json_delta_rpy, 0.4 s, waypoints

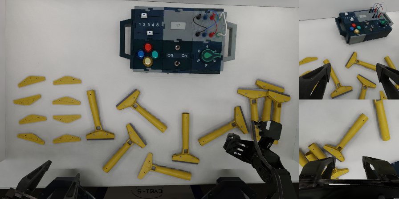R 238 -287 149, 14 6 -99, 38 92 11, 58. L 217 200 359, 75 -36 -56, -35 -93 12, 71. Camera 431 -9 875, -8 1 -100, 0 -100 -1

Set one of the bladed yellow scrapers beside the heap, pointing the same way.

{"right": {"position": {"x": 11.3, "y": -0.5, "z": -79.8}, "rotation": {"roll": -3.4, "pitch": 9.2, "yaw": -26.4}, "grip": 0.79}, "left": {"position": {"x": 0.1, "y": 0.0, "z": 0.1}, "grip": 1.00}}
